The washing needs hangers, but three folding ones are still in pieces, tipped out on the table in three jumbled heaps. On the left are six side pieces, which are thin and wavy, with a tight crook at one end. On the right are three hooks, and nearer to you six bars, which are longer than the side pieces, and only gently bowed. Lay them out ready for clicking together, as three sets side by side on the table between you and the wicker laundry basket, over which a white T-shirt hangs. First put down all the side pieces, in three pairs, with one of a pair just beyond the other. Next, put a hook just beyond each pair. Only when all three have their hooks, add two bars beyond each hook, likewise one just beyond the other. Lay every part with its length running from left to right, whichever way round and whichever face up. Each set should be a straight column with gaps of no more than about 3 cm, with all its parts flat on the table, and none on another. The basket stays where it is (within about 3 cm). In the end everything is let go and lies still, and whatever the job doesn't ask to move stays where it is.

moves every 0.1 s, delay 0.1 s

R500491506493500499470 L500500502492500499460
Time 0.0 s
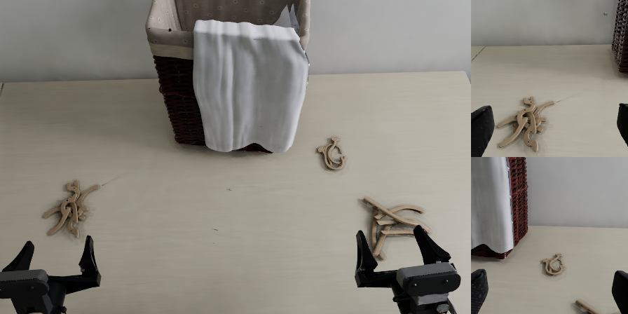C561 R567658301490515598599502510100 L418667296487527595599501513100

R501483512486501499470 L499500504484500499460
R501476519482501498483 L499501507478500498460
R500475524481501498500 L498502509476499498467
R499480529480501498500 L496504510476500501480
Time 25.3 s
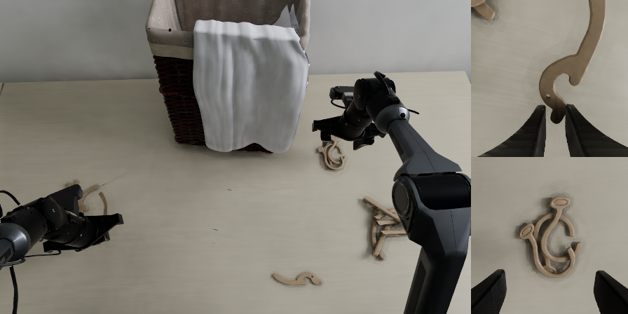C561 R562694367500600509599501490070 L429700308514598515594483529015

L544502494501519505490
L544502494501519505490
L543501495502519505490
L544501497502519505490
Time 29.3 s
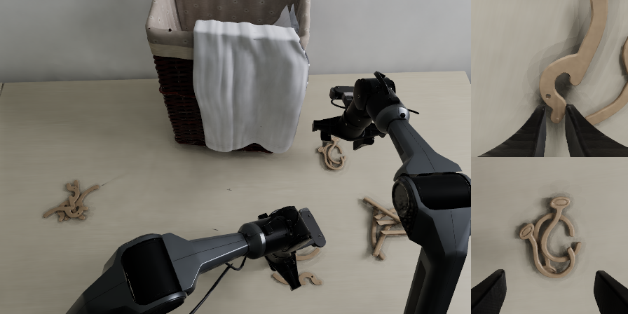C561 R562694367500600509599501490070 L523709300500600503541503409015

L500507496499502501507
L500506496499501501505
L501503497
L501502497
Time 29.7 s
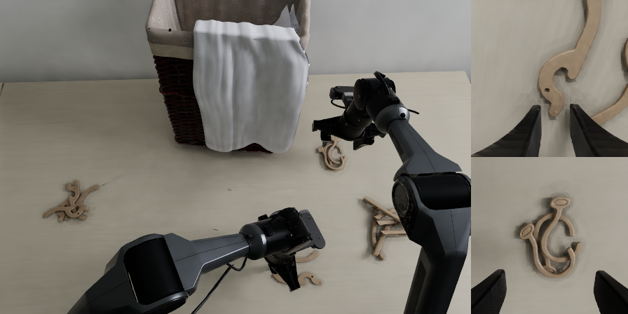C561 R562694367500600509599501490070 L522710300499600503540503408022

L501502497
L501501498
hold
hold
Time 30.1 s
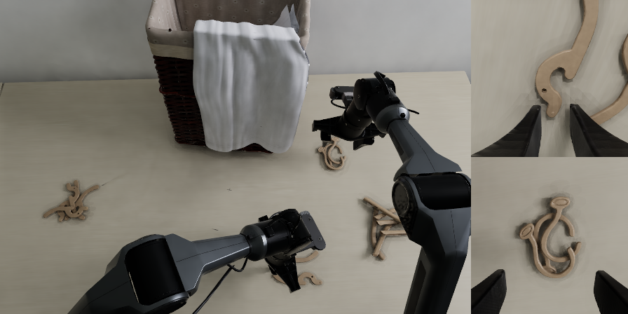C561 R562694367500600509599501490070 L523711299499600502540503408022

hold
L494482501
L487463502
L474461506
L464467508500500499500
L459480511
L457488512500499499511
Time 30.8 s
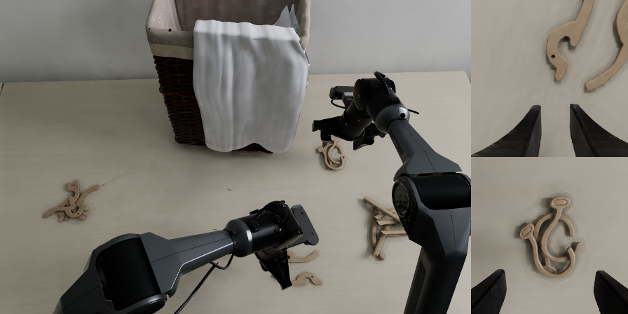C561 R562694367500600509599501490070 L515701299499600502539502408022

L458491513501499497511
L460493512502499497507
L460494513502499497500
L459495513502499497500
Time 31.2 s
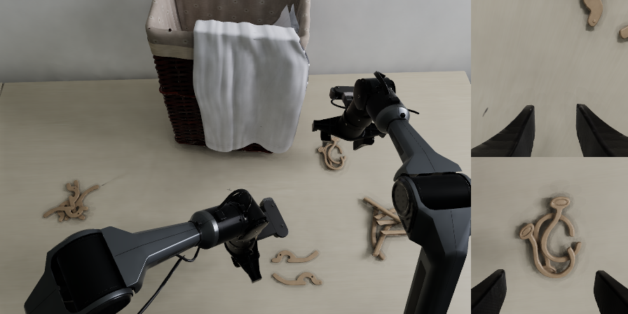C561 R562694367500600509599501490070 L501700302499600501540502408033

L460495513502499497500
L459496513
L459496513
L460496512
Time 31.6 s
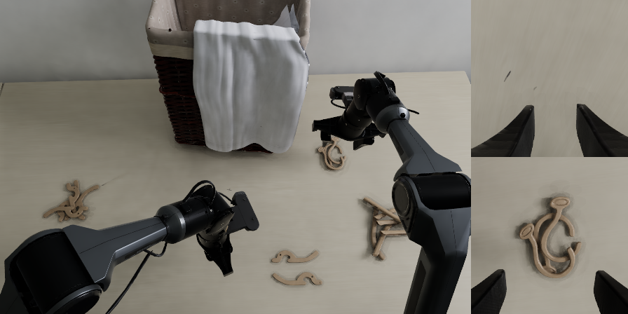C561 R562694367500600509599501490070 L486699305501600502541501409033

L459496512501499498500
L458496512
L459497511
L459497511502499498500
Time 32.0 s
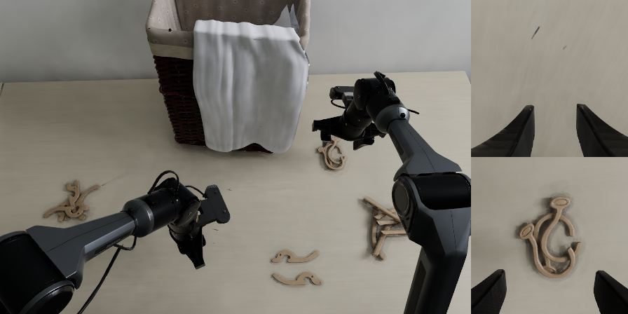C561 R562694367500600509599501490070 L472699308502600502542501409033

L458497511502499498500
L459497511502499498500
L458497511
L457497511
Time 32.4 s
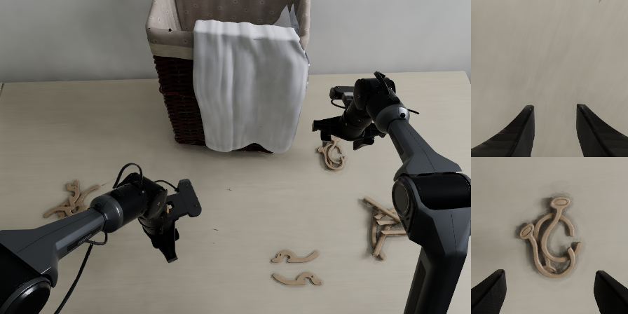C561 R562694367500600509599501490070 L460699311503600502543501410033

L458497510502500498500
L458498510
L458498510
L459498510501500499500
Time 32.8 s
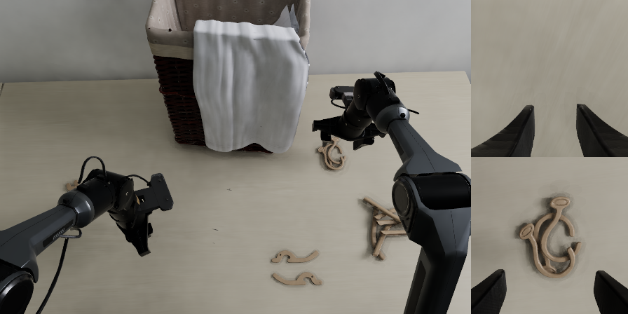C561 R562694367500600509599501490070 L445699314505600503544500410033

L458497509
L457497509501499499500
L458497508
L457497509
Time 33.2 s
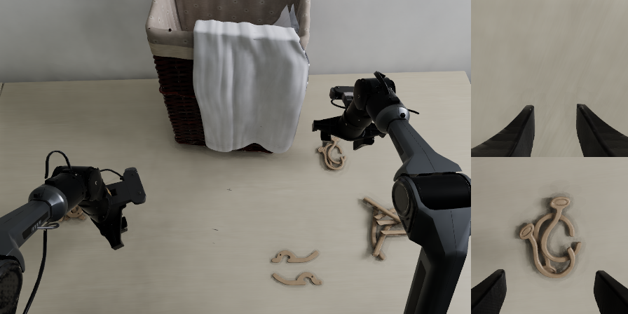C561 R562694367500600509599501490070 L433699317506600504545501411033

L457498510501500499500
L458499509
L458500507499500499500
L457499506498500498500
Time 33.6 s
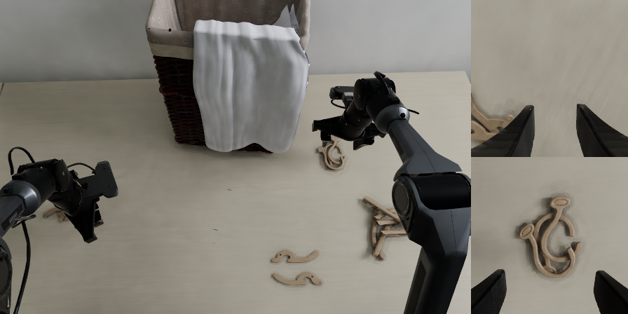C561 R562694367500600509599501490070 L419699320507600506546503411033

L459499506
L458499506
L459500506498499499500
L461500505
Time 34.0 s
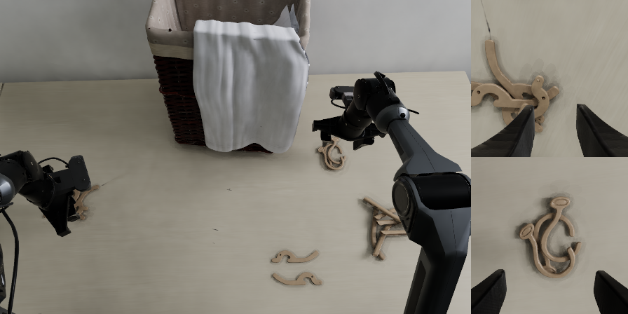C561 R562694367500600509599501490070 L404699324508600506546502411033

L473500502
L478499501
L480499500
L480499500498500498500
